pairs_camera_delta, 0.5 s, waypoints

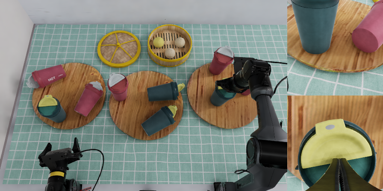R 343 -28 888, 3 19 98, 100 6 -4, 0. L -317 190 863, -13 -68 72, 98 -19 0, 100. Camera 969, -1 -39 -92

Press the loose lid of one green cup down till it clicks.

R: position x=-3 y=-8 z=-24 rotation rx=+3.8 ry=+0.0 rz=-0.1 | L: position x=+0 y=+0 z=+0 rotation rx=+0.0 ry=+0.1 rz=+0.0
